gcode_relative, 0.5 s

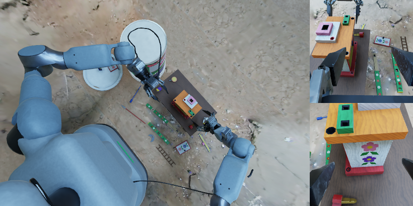R 509 -114 246, -3 76 -65, 100 5 0, 92. L 406 91 370, 10 -85 -51, -99 -11 0, 63. Camera 274 3 1205, 9 11 -99, 77 -64 0

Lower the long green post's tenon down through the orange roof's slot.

T1 G91 G1 X-0.3 Y0.1 Z0.2 A0.0 B0.0 C0.0 S92.9
T2 G91 G1 X-32.7 Y20.1 Z-60.8 A0.2 B-0.1 C1.2 S64.1
